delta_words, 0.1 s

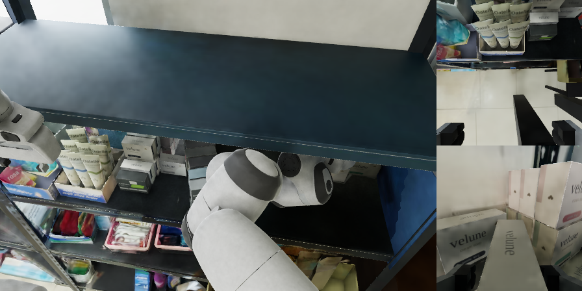R 368 728 735, 66 36 66, 71 -1 -70, 55. L -423 526 459, 1 100 2, 98 -1 -18, 77. Camera 837, 0 71 70, 100 0 0

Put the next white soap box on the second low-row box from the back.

R right 3 down 7 away 3 tipaway 0 open 1
